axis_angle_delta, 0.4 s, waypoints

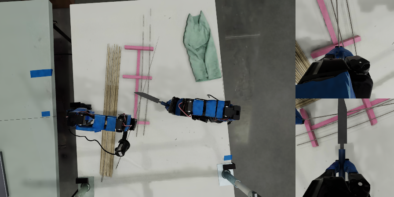R 40 -79 109, 4 30 -95, 91 -41 -8, 15. L -38 70 75, -3 -27 -96, -34 -90 26, 2. Camera 27 24 809, 6 -1 -100, -2 -100 1

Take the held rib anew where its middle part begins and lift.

right position: -4.4 3.4 -0.2; rotation: 0.46 0.61 0.64 3.4; gripper: 0.0
left position: -1.7 -0.5 0.3; rotation: -0.83 0.26 -0.50 4.2; gripper: 0.0
